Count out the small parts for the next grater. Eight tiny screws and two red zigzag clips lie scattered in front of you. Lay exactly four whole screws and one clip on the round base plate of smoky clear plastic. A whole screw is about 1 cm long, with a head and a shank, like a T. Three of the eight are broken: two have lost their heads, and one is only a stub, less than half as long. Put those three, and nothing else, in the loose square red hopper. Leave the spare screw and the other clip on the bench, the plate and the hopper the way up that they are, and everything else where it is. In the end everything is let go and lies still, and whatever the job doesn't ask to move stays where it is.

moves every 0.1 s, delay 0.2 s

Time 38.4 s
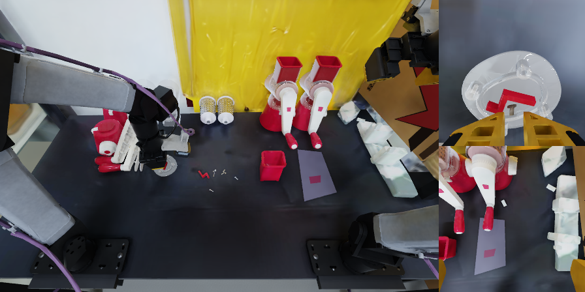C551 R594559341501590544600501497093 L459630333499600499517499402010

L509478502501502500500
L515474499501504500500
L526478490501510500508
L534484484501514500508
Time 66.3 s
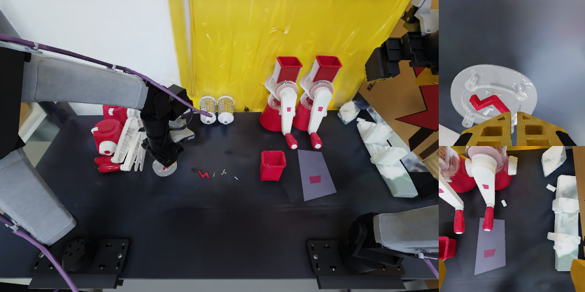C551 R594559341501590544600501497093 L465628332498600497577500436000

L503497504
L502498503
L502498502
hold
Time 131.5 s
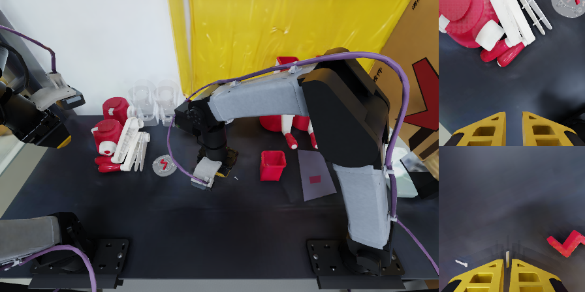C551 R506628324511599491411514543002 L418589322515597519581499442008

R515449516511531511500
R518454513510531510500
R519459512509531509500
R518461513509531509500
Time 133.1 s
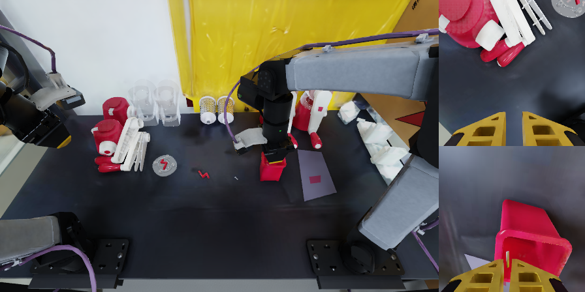C551 R540612326510599486489515598002 L418589322515597519581499442008

R495485522515510510500
R494486524515510510500
R492488525516510510500
R491488525516510510500
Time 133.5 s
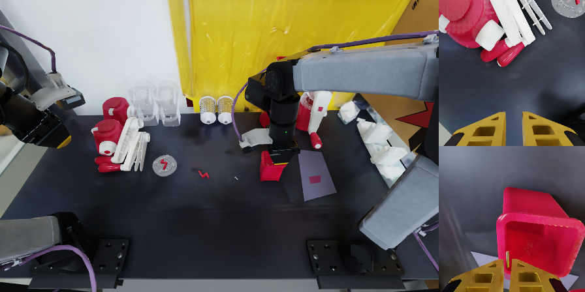C551 R544613325510598484499516599002 L418589322515597519581499442008

R490487525516508510500
R488484526517506510500
R487483526517504511500
R487483525516503511500
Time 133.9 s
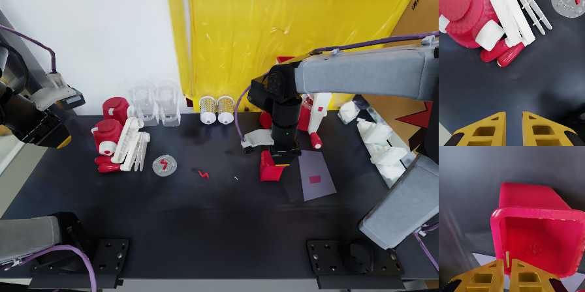C551 R545614325510598484505516599002 L418589322515597519581499442008

R487483524516503510500
R487483524516503510500
R488484522515503509500
R490488519512502508500
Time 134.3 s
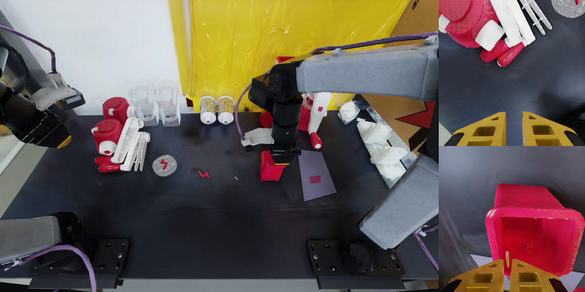C551 R545614326508599486506513599002 L418589322515597519581499442008

R492494514508501505500
R494498510504500503500
R495499506
R497499503
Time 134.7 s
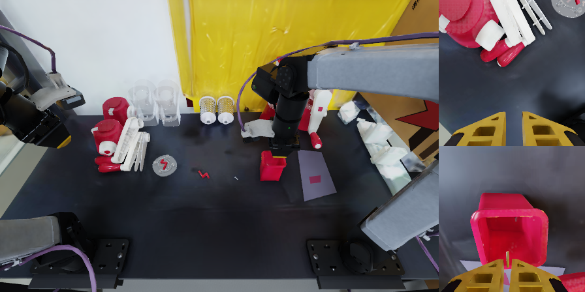C551 R543610330502600496508504600002 L418589322515597519581499442008

R498499502
R498499501
hold
hold
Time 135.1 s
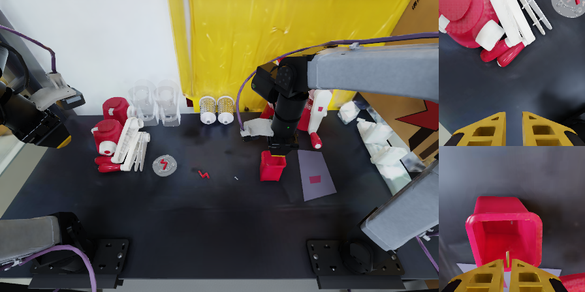C551 R542610331501600498508502600002 L418589322515597519581499442008

hold
hold
R500502499
R500502498
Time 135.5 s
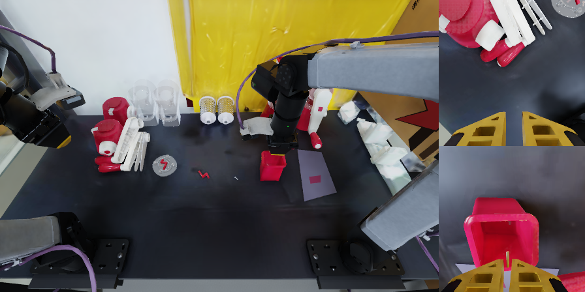C551 R542610332500600498508502600002 L418589322515597519581499442008

R500502498
R500502499
R500504498
R500507499
R500511499
R500515499
R500518498
R501520496
R502519496
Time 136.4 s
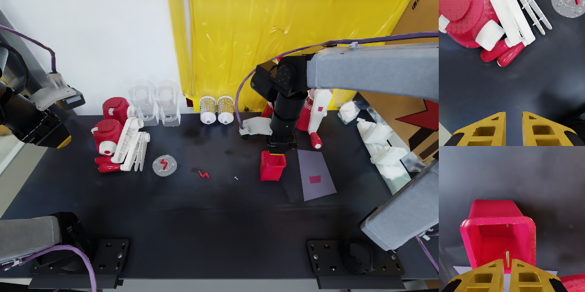C551 R542611332500600499508501600002 L418589322515597519581499442008

R502517497
R501517497
R501518496
R502517496
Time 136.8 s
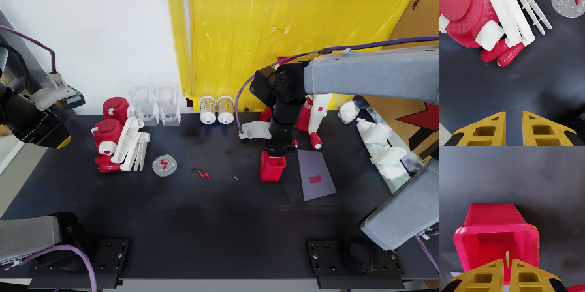C551 R542614332500600499508501600002 L418589322515597519581499442008

R502514496
R502511496
R502509496
R502509495
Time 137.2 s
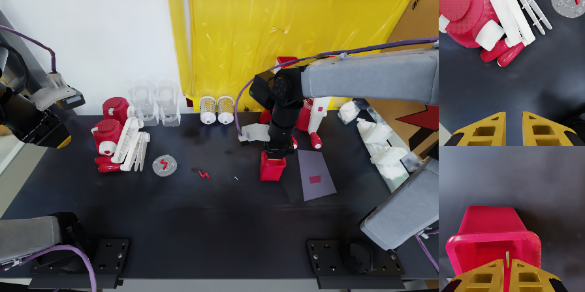C551 R541616333500600499508501600002 L418589322515597519581499442008

R503509494
R503509494
R502508495
R501504498
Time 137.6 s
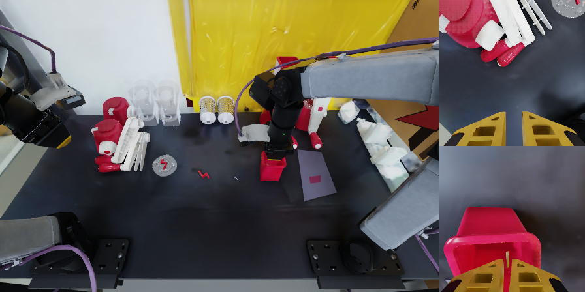C551 R542617332500600499508501600002 L418589322515597519581499442008

hold
hold
hold
hold
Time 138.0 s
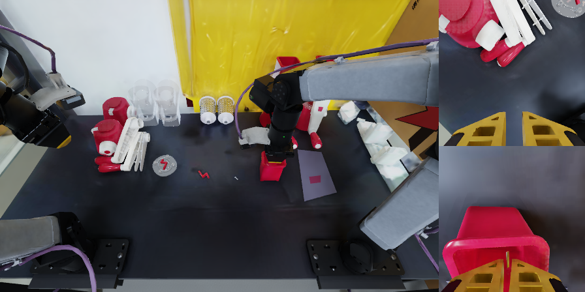C551 R542619332501600498508502600002 L418589322515597519581499442008

R500500499500500500514
R500500499500500500508
hold
hold
hold
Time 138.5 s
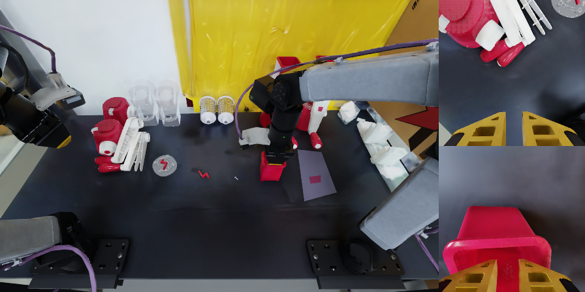C551 R542619331501600497508502600011 L418589322515597519581499442008

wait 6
R499496501
R499493501
R499488502
R499483502
R499471504
R499461504
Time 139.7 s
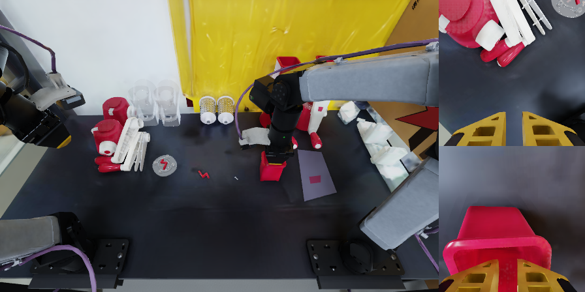C551 R542618332501600498508502600010 L418589322515597519581499442008

R508450500
R518443494
R530446488
R535450485
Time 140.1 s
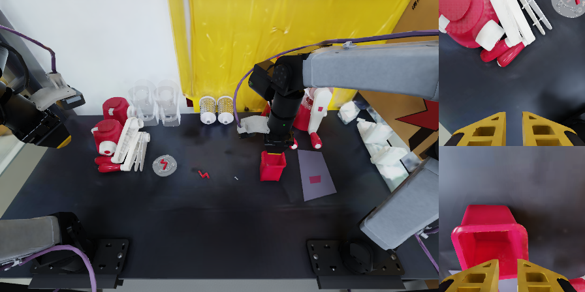C551 R541609335500600499508501600010 L418589322515597519581499442008

R531462484
R525471485497498499500
R515479488498498499500
R509484491
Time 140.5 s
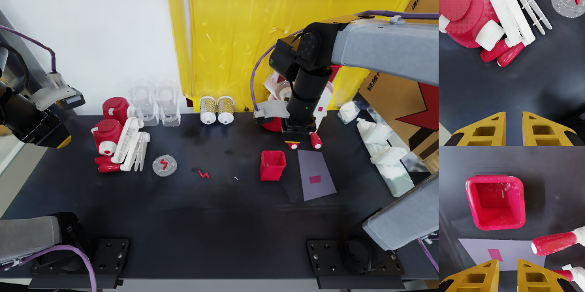C551 R549598333500600499510501600010 L418589322515597519581499442008

R504485493
R503486495
R503486496
R503486496
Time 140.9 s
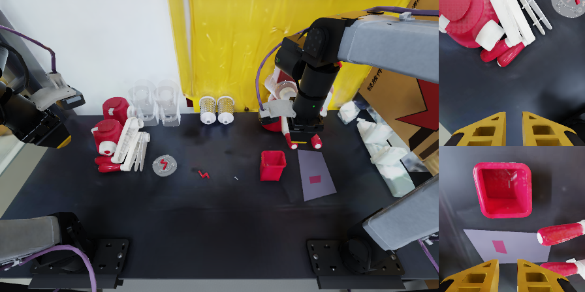C551 R551597332501600497509503600010 L418589322515597519581499442008

R503487497
R502492497
R502498498
hold
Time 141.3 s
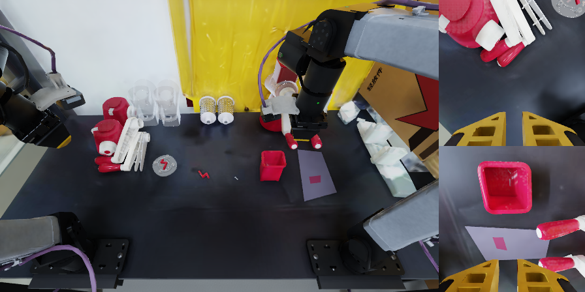C551 R552593331500600498508502600010 L418589322515597519581499442008

hold
hold
hold
hold
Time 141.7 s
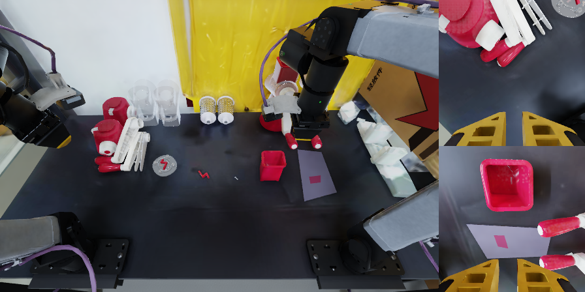C551 R552593331500600498508502600010 L418589322515597519581499442008

hold
hold
hold
hold
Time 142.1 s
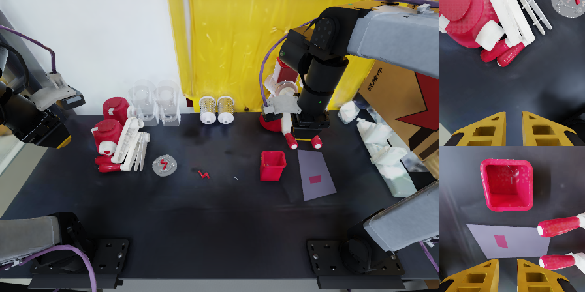C551 R552593331500600498508502600010 L418589322515597519581499442008

hold
hold
hold
hold
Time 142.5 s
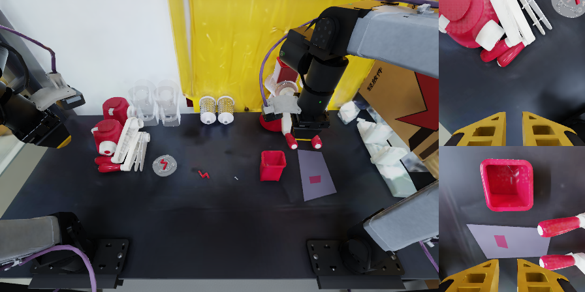C551 R552593331500600498508502600010 L418589322515597519581499442008

hold
hold
hold
hold
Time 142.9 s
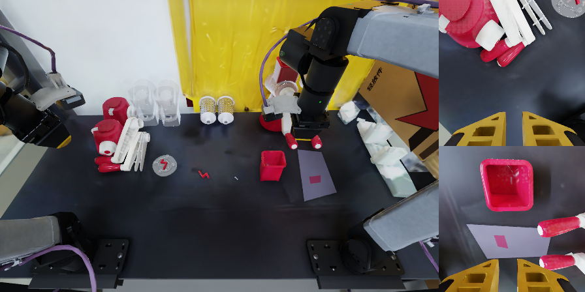C551 R552593331500600498508502600010 L418589322515597519581499442008

done
